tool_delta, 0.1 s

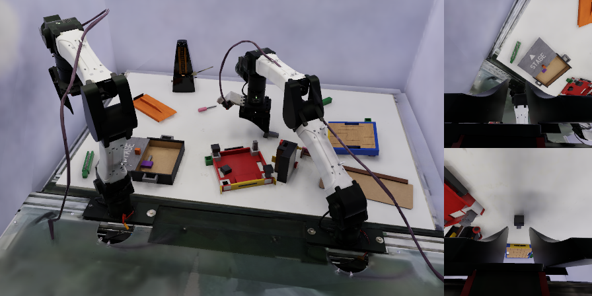R 149 812 1120, 0 100 1, 12 0 99, 49. L -396 619 941, -19 91 37, 88 0 48, 40. Camera 863, 0 63 77, 100 0 0

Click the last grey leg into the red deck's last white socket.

R497502505500500501501 L500500500500500500501
